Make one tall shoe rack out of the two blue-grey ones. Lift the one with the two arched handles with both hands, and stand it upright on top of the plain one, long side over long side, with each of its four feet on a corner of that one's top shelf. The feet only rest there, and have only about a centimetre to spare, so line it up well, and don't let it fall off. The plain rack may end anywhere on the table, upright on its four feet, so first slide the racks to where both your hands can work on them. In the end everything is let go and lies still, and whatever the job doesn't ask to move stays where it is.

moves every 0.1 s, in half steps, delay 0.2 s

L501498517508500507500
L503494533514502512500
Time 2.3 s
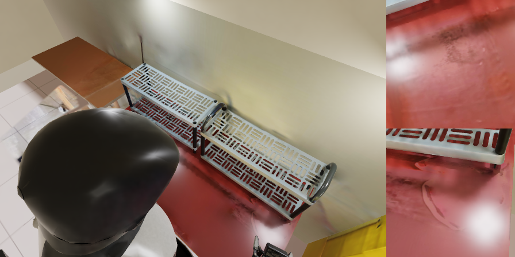C553 R577726285543529585589500455121e479707195 L445721398567559545555501417120e371707301

L509488551521504517500
L510488566526504521500
L512486569529504521500
L511486567529506521500
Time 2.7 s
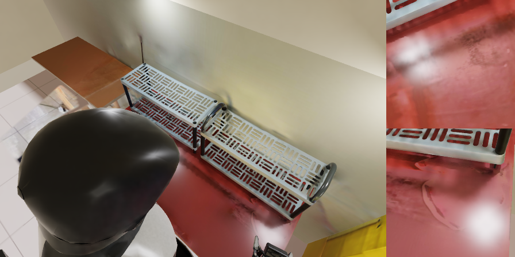C553 R577726285543529585589500455121e479707195 L445720406561560552554516417120e371707307

L511486564529508521500
L508486564529506521500
L507486562527506519500
L509486561527508519500
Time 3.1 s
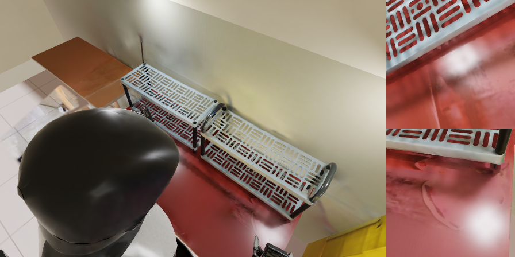C553 R577726285543529585589500455121e479707195 L446717418555558561547539421120e372708317

L506488558530510520500
L505490556530510520500
L503492553529510518500
L506490551529510515500
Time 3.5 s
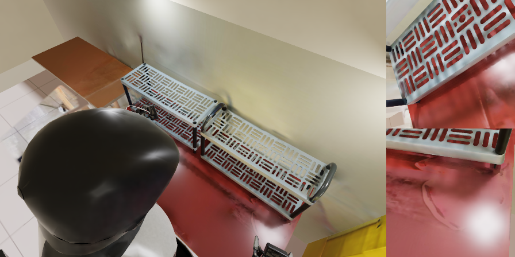C553 R577726285543529585589500455121e479707195 L447714433550550571534564431120e370705328

L502492546531510514500
L503494543531512514500
L501496537528512514500
L500498533527510512500
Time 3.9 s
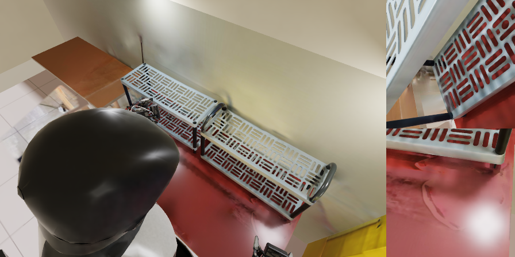C553 R577726285543529585589500455121e479707195 L448711443550537578522582447120e366701334

L500500520518506507500
L501502514518508507500
L502496516523510507500
L498502514518508507500
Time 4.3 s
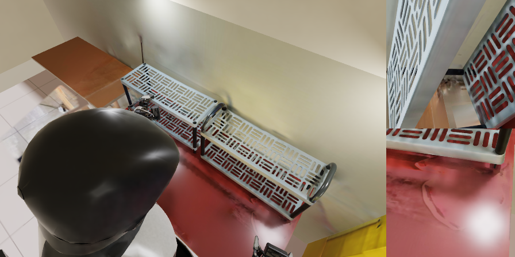C553 R577726285543529585589500455121e479707195 L448710449553527580513591461120e363697338

L498504511518508507500
L498502511520508507500
L497504510519508505500
L497502510525510506500
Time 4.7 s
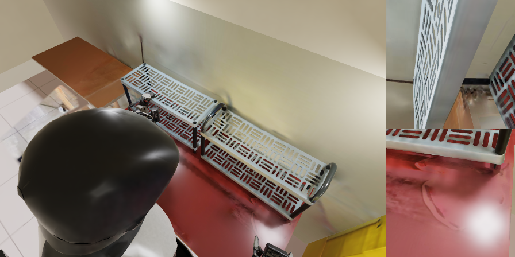C553 R577726285543529585589500455121e479707195 L448708452558516580507597476120e362695339

L498502511530512507500
L499506508526510505500
L496506505520508503500
L500504503508504501500
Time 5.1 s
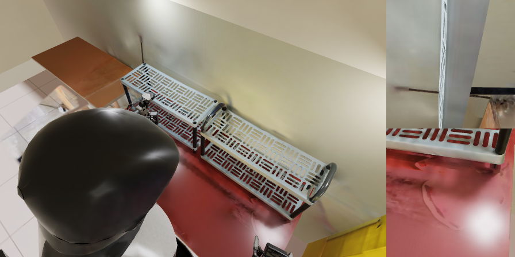C553 R577726285543529585589500455121e479707195 L448707454563502577502600495120e362694341

hold
hold
hold
hold
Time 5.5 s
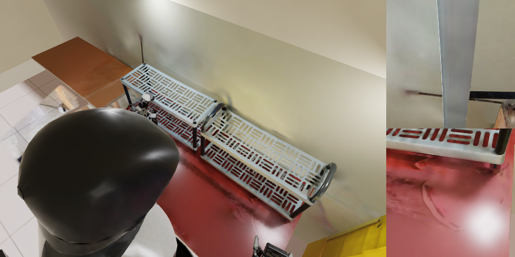C553 R577726285543529585589500455121e479707195 L448708455565498576501600501120e362694342

L511500512501500502460
L522500526501500502460
L528498534500500500460
L527498529499502498468
L524500525500502497479
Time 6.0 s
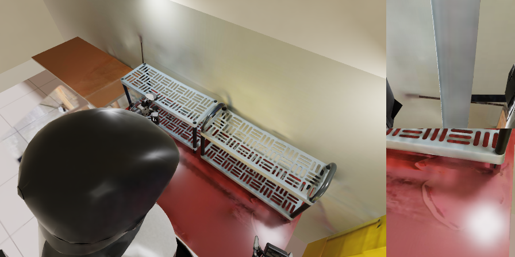C553 R577726285543529585589500455121e479707195 L450708458565499576500600502082e365695345

L519500521502500499491
L512500513
L513498510
L512502509
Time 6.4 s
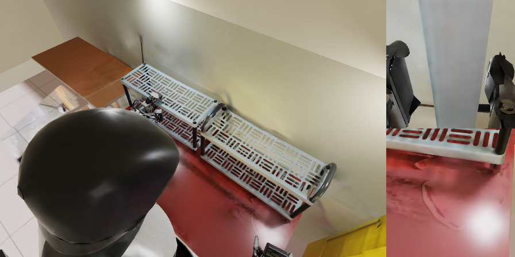C553 R577726285543529585589500455121e479707195 L454708463566498575501600502056e370696349

L512502509
L509502508
L509500508
L510500510
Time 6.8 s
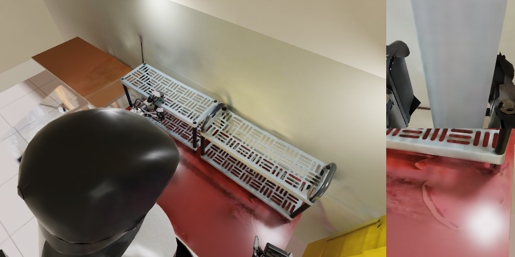C553 R577726285543529585589500455121e479707195 L456708465566498576501600502056e373696351

L509500506
L506502501
hold
hold
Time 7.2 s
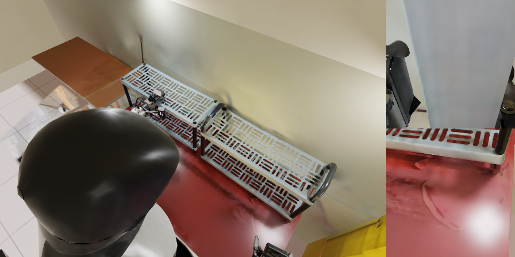C553 R577726285543529585589500455121e479707195 L458708466566498575501600502056e374696352

hold
hold
L502500499500500500460
L500500500500500500460
L500500500500500500460
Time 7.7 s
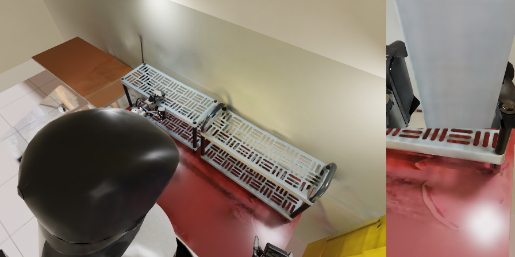C553 R577726285543529585589500455121e479707195 L458708466566498575501600502056e375696352

L500496500500500500476
L500494500500500500483
L500494500500500500484
L500496500500500500485
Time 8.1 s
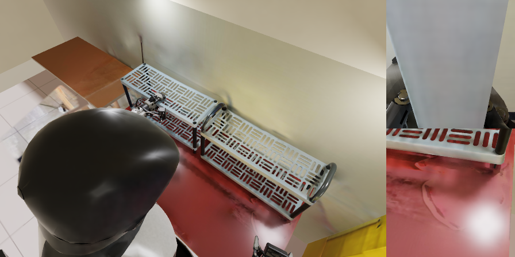C553 R577726285543529585589500455121e479707195 L458709466566499576500600501016e375696352

L498496501502500499485
L498480501
L498464501503500498490
L488468487505492496490
L474480472503486498490
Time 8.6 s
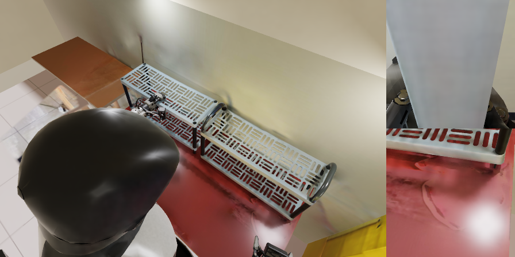C553 R577726285543529585589500455121e479707195 L458708466566499575500600501016e374696351

L463496455502482499490
L458496444502478499490
L462494446500480497490
L465494444500482497490
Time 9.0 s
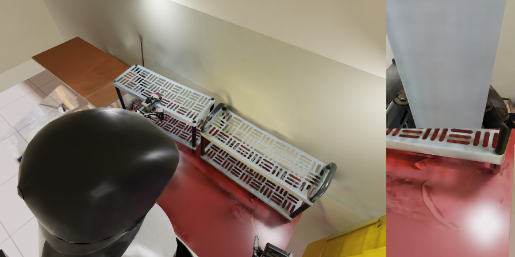C553 R577726285543529585589500455121e479707195 L451705460556497583501600503016e368697345

L464494439502480499490
L466496443502482499490
L472496441502484499490
L472494436502482499490
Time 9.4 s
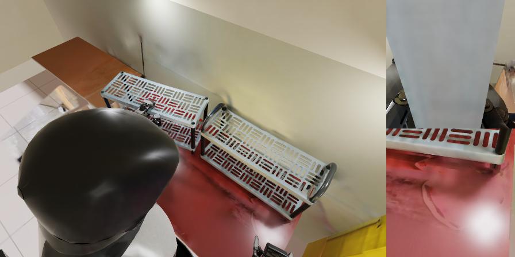C553 R577726285543529585589500455121e479707195 L443705449543497590501600503016e362698334

L476494438502484499490
L482494436502484499490
L486496435500484500490
L492498440500486500490
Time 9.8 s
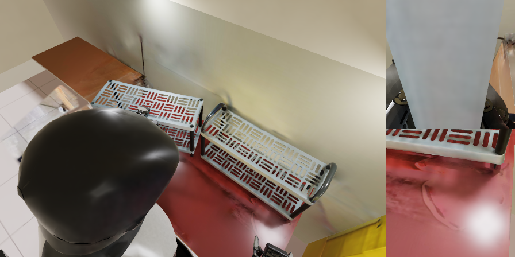C553 R577726285543529585589500455121e479707195 L437705437531496595501600504016e359699323

L497496460502492499490
L497496467502494499490
L496496468502494499490
L498496471502494499490
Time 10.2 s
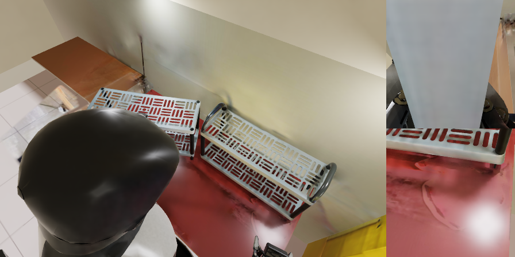C553 R577726285543529585589500455121e479707195 L435705427523496597500600504016e359700316

L499496478
L502500489e493492510
L502506496e492492519
L503508500
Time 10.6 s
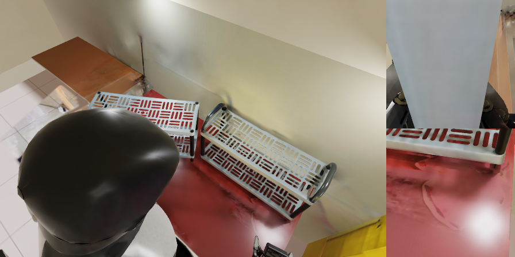C553 R577726285543529585589500455121e479707195 L434705422519496598501600504016e359700313

L501510502
L501508502
L503508500
Le496496518
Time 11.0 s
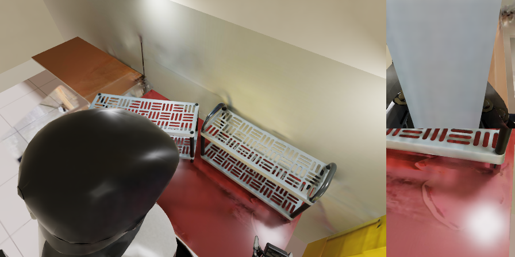C553 R577726285543529585589500455121e479707195 L434708422519496598500600504016e358698315

Le495494516
hold
hold
hold
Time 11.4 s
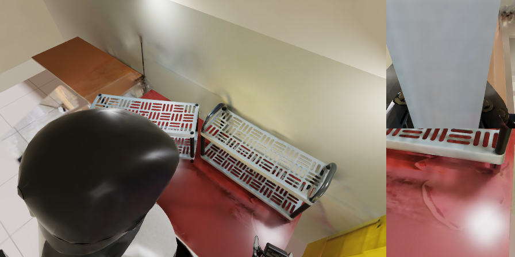C553 R577726285543529585589500455121e479707195 L434708422519496598501600504016e357698316

R500500500500500500480 L500498500500498500540
R500500500500500500480 L500498500500500500540
R503496500503494498487 L501502492495506496540
R506492501505490496500 L501510484491510494540
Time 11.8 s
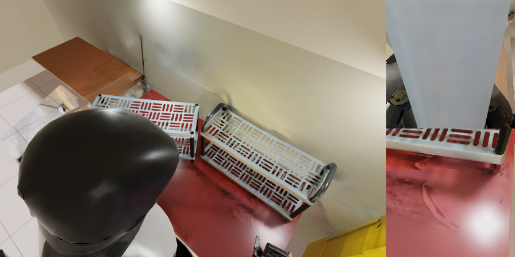C553 R577726285543529585589500455108e480707195 L435708422519495598501600505034e357698316

R513488498506486495500 L499512473487516492540
R516482498509480496500 L500514467483522491529
R519480495508478497500e570480457 L499510466478524491512e446436496
R521478494506480498500e577470449 L497508467474526492500e448432497
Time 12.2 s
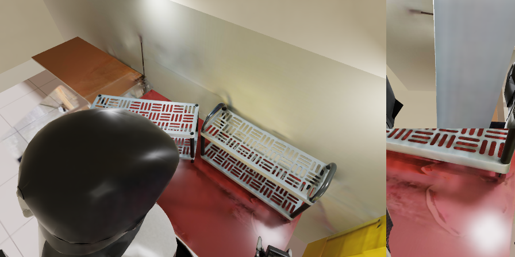C553 R578724285536525590593500463101e485707192 L436708418529500596507600498092e353693315

R515484494502480503500 L501502469474526495500
R512484493501480504500 L498502471473522498500
R516480495498482507500e573454460 L502500476472522499500
R519478495497486510500e579442455 L501498479471522502500
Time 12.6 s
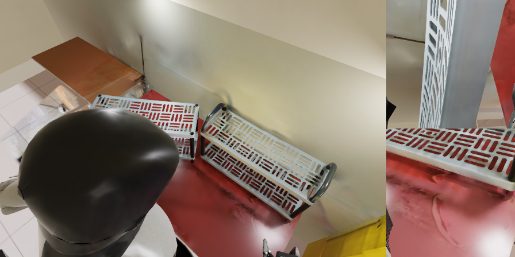C553 R581719285521520596597502478101e499702185 L437709412546514587512597478099e343681314

R514484495494486512500 L504492485471520502500
R514484495491488514500 L506490488470518503500
R516478498489490516500 L510486490470518503500
R518476501488490517500e571428478 L512482493470516503500
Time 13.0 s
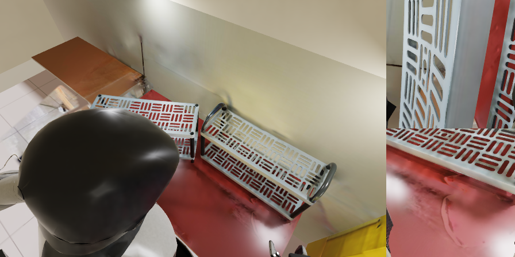C553 R584714284509523597599510488101e513692178 L439708408559532574507589456099e339672315

R522478503486494518500e572424486 L519480498467514503500
R524480505485496519500 L524476502467512503500
R527476509484498522500 L530472510468508501500
R535470516484502522500 L536470511467504503500
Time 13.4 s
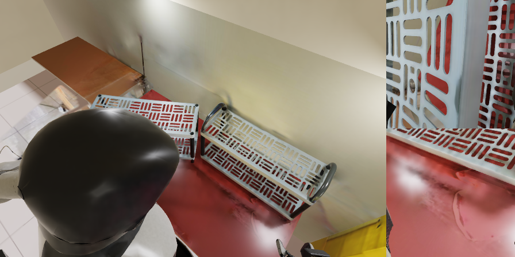C553 R588709285500531595597523492101e527679176 L443705405567550555499575434099e338669322

R542468526483506521500 L547468512467498500500
R547468532485508519500 L556466515469494499500
R549468535488512517500 L562472513472490496500
R552468538489514516500 L565474516476486495500
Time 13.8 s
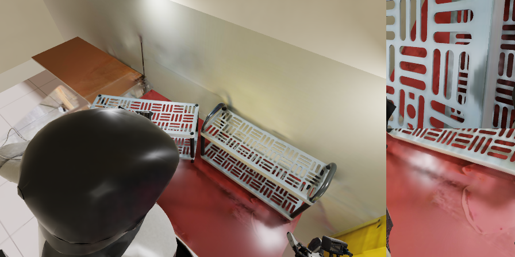C553 R594703288497540592592537487101e537669177 L450700406568561542498558419099e341666337

R535478529493510510500 L544486509480490497500
R535480529493510508500 L544488509485488496500
R542480536496514511500 L557486512484482495500
R539478535498512507500 L552486508486486498500
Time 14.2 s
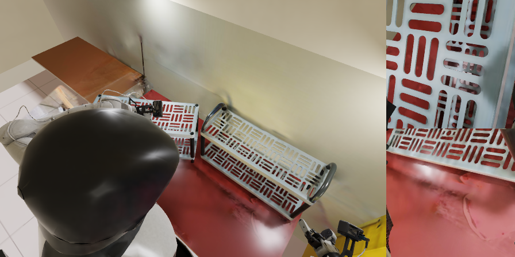C553 R604697296501546589585547475101e548659184 L464693409567565536509541409099e348651356

R537484532498512507500 L551488511488484497500
R542482536499514508500 L560488512485480494500
R538486534498514507500 L554494509488482497500
R537488532499514506500 L556494510490482497500
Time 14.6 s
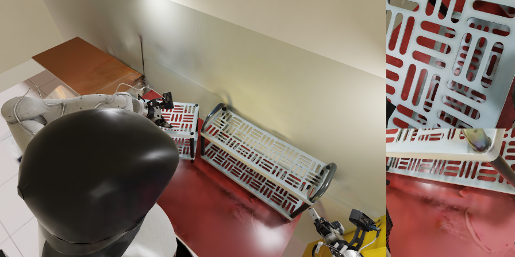C553 R613692303506547588579552467101e555651190 L476689411566565538524530407099e359634366

R538488534502514506500 L561492511489480496500
R537490532501512504500 L558492511491480494500
R534492532502512506500 L561492511491480494500
R535490533505514506500 L566492510490478493500
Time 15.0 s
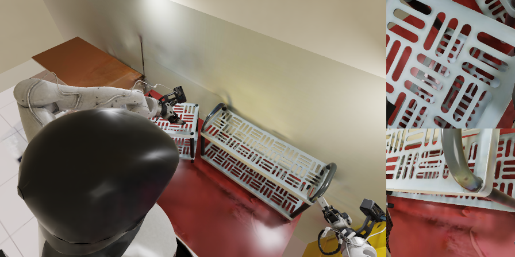C553 R621689310513547587573556460101e559645198 L488686414563565542539521410099e374622373

R535490533504514505500 L566490510492480493500
R534490532505512504500 L564492512492480493500
R535488533508512504500 L567492512492478493500
R534490532508512504500 L568492511492480493500
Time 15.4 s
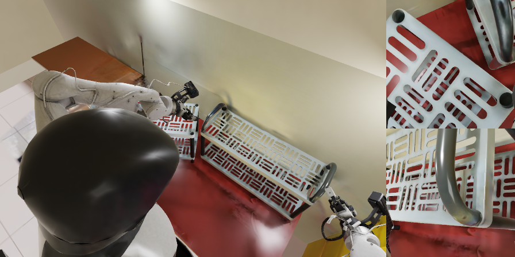C553 R628686317520544587566560455101e563640205 L501683416559565548553514417099e389618377

R531492531510512503500 L568494511492480493500
R529494528510512503500 L562496513495480494500
R524496522508508504500 L554496509496484495500
R519496518507506502500 L540500507495486496500
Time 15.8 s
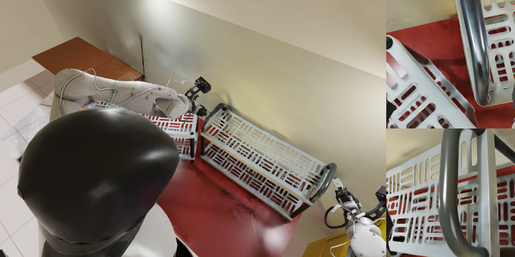C553 R635683323527538588560565454101e565639212 L515680419554564555566507426099e404617379

R514498512504504502500 L525500506495492496500
R508498511504504502500 L521502504496494498500e528494494
R508496511 L519502505498492497500e531490491
R507498510503502500500 L519500505499494498500
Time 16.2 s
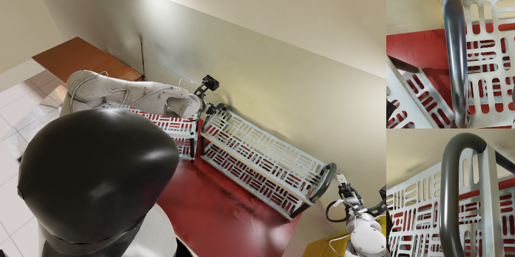C553 R638682326529535589557568454101e566639216 L522679420552563558572504431099e412619379

R508498507503502500500 L513502508499494498500
R506500505503502500500 L511502504497494500500
R505498506503502500500 L511504502
R505498506504502502500 L511502502497496500500
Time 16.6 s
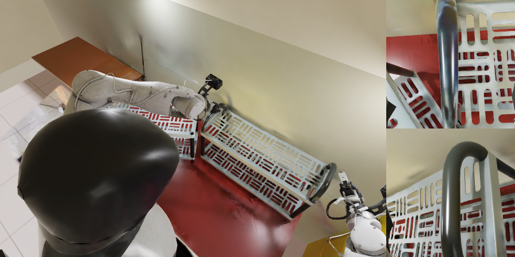C553 R640682328531533589556569454101e566639218 L526678421550563560575502434099e418617378

R505498506 L510506503
R504500505503502500500 L508506501499496498500e517490492
L504506502e511488492
hold
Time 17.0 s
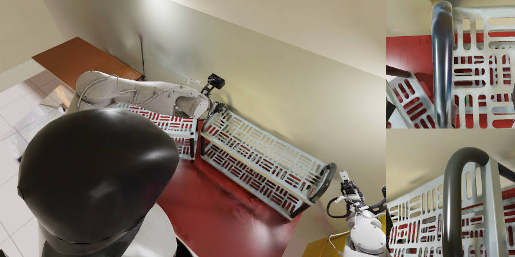C553 R641682329532532589555571455101e567639219 L528678421549563560577502436099e421618378

L496502505
L497504502
L498504501
hold
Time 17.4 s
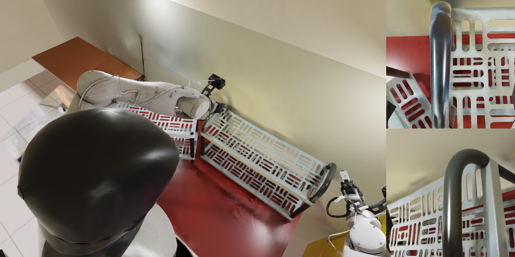C553 R641681329533531589554571455101e567639219 L529678421549563561577502437099e422616377

hold
hold
hold
R493508510500500500460 L494512505498500501460
R484518522500498500460 L488524507498498501460
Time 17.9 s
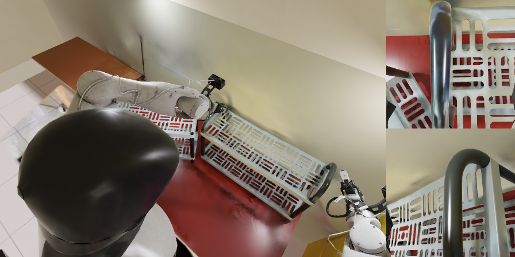C553 R641681329533531589554571455101e567640219 L529678421548563561578501437099e422616377

R476530531498498501469 L490538510500498500470
R477532530500498500488 L498544507500500500489
R481530525 L498544504
R486526521 L499534506e513502498
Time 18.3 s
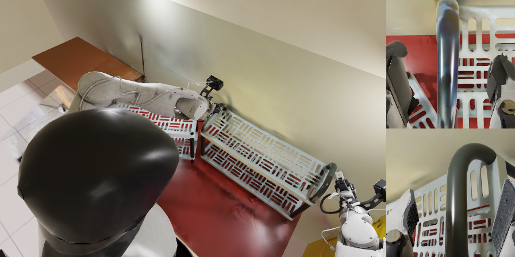C553 R638685334532531590555571456059e567640221 L528683423548563561578501438058e422618377

R491516514 L500520503e512492493
R493512510 L502512503
R494510509 L505510504
R494510509 L503516500
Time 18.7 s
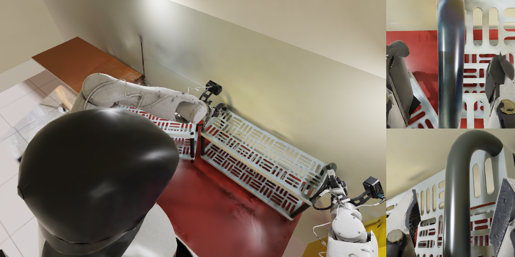C553 R636689337532531590555571456057e568641224 L527689424548563561578501438056e423620378

R494510509 L503518500
R493510508 L503516500
R495508506 L503514500e514494495
R496508508 L503514500e514492492
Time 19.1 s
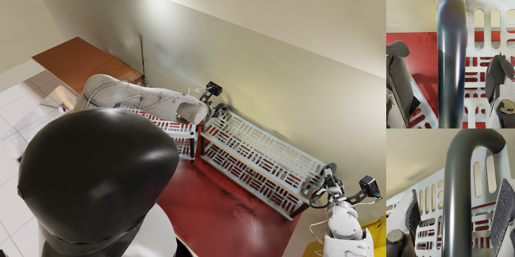C553 R635691339532531590555571456057e568642225 L528692425548563561578501438056e424621378

R498506507 L504504502
hold
hold
hold
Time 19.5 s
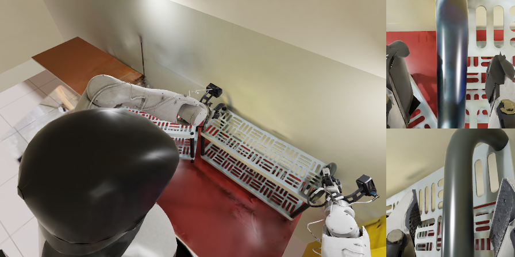C553 R634692340532531590555571456057e568642226 L528694425548563561578501438056e426620377

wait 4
R499500498497500500460 L500500500500500500460
R499500498497500500460 L500500500500500500460
R500500500500500500460 L500500500500500500460
R500500500500500500475 L500500497500500500476
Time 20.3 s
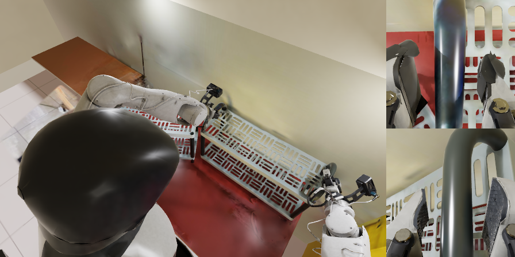C553 R634693340532531590555571456035e568642227 L528694425548563561578501437034e426620377

R498500501500500500483 L502498496500500500482
R500500500500500500485 L502498496500500500484
R500500500500500500486 L502498496500500500485
R500500500500500500486 L502498499500500500485
